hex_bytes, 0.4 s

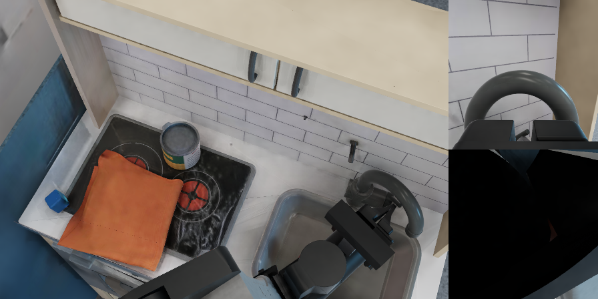R 248 798 284, 75 -2 66, 66 3 -75, 0. Camera 845, 0 90 44, 100 0 0

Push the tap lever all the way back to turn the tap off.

8067C587A84482C7F8FFF
